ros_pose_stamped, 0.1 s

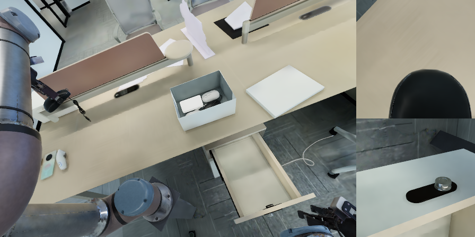R 255 -233 232, 3 66 -75, -62 60 50, 69. L 144 736 640, 0 0 -100, 0 100 0, 61. Camera 88 -1 1012, 35 45 -82, 49 -84 -25
right_pose: {position: {x: 0.2552, y: -0.2326, z: 0.2323}, orientation: {x: -0.303, y: 0.885, z: 0.329, w: 0.129}}
right_gripper: {position: 0.0692}
left_pose: {position: {x: 0.1438, y: 0.7359, z: 0.6396}, orientation: {x: 0.001, y: 1.000, z: -0.002, w: 0.001}}
left_gripper: {position: 0.0607}

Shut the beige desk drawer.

right_pose: {position: {x: 0.2551, y: -0.2325, z: 0.2323}, orientation: {x: -0.302, y: 0.885, z: 0.329, w: 0.129}}
right_gripper: {position: 0.0695}
left_pose: {position: {x: 0.1419, y: 0.7327, z: 0.6461}, orientation: {x: 0.011, y: 1.000, z: -0.002, w: 0.001}}
left_gripper: {position: 0.0206}
